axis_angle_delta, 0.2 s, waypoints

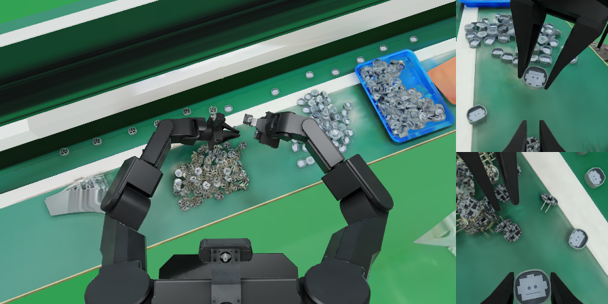R 514 -107 97, 24 43 -87, 96 -27 13, 28. L 511 -34 102, 8 -93 -35, -99 -10 6, 10. Camera 27 -2 1226, 35 0 -94, -2 -100 0

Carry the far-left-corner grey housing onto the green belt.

right position: 2.5 -2.6 0.9; rotation: 0.72 -0.14 -0.68 7.0; gripper: 2.3
left position: -0.7 0.4 0.3; rotation: 0.91 0.17 0.39 6.6; gripper: 0.9
